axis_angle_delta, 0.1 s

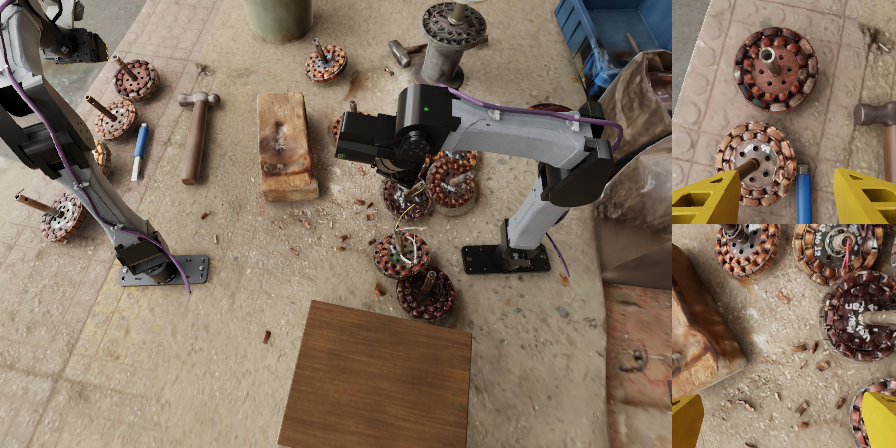R 131 -93 238, 51 4 -86, -40 -87 -27, 78. L 449 550 225, 55 -2 -83, 2 -100 3, 44. Camera -283 12 844, 42 -2 -91, -4 -100 0

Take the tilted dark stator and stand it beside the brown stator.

right position: -0.2 -1.6 -0.1; rotation: -1.00 0.07 0.00 4.0; gripper: 7.9
left position: -1.8 -0.8 0.1; rotation: -0.65 0.55 -0.52 2.9; gripper: 4.5
